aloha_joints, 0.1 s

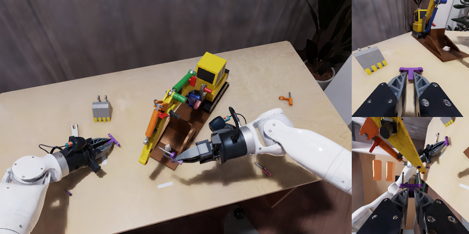R joints -66 -39 42 -94 113 54 27, 345 -14 189, -1 100 -8, 12 -7 -99, 12. L joints 55 -50 -39 -49 -38 -12 -51, 528 187 18, 46 -78 -43, -86 -51 0, 11. Camera 84 62 819, 52 -12 -84, -23 -97 0
[0.961, -0.876, -0.676, -0.852, -0.665, -0.215, -0.883, 0.13, -1.148, -0.682, 0.737, -1.642, 1.969, 0.941, 0.467, 0.14]

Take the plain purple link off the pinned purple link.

[0.959, -0.879, -0.675, -0.848, -0.663, -0.216, -0.885, 0.00, -1.146, -0.698, 0.724, -1.635, 2.060, 0.949, 0.401, 0.00]
